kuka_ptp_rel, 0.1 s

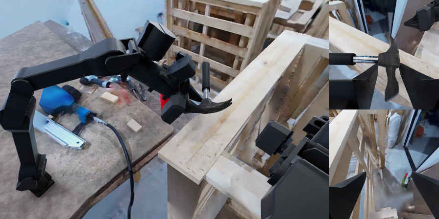R joints -18 68 77 -43 0 0, 334 -389 314, 79 -26 -56, -31 -95 1, 86. L joints -43 110 119 -44 20 12, 344 -126 327, 33 -78 -54, -91 -41 2, 34. Camera 3 -232 651, 60 37 -71, 52 -85 0

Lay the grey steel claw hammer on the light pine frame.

L: PTP_REL {A1 -0.65, A2 2.21, A3 2.69, A4 -0.33, A5 0.23, A6 -0.17}
L: GRIP(0.0)
